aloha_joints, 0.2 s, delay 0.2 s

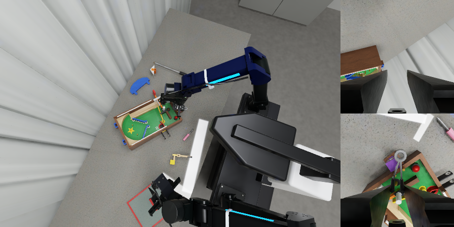R joints 22 117 80 -43 2 5, 380 -90 121, 14 8 -99, -29 96 4, 23. L joints 18 67 30 -2 14 46, 326 313 218, 77 0 -64, 36 82 44, 30. Camera 303 190 962, 11 -26 -96, -92 -39 0
[0.312, 1.168, 0.518, -0.042, 0.252, 0.805, 0.36, 0.385, 2.034, 1.403, -0.757, 0.037, 0.093, 0.27]

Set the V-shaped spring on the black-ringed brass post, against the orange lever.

[0.312, 1.168, 0.518, -0.042, 0.252, 0.805, 0.36, 0.333, 2.202, 1.656, -0.801, 0.111, 0.662, 0.00]
